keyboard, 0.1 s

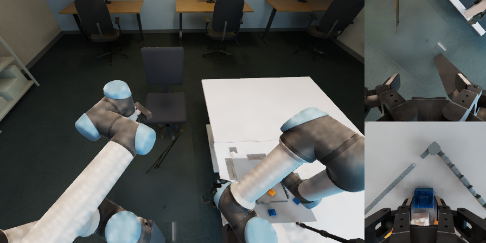R 568 1025 398, 0 100 1, 76 0 -65, 30. L -201 624 412, 1 100 -1, 72 -2 -69, 85. Camera 1067, 0 76 64, 100 0 0

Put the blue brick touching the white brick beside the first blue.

R> x3
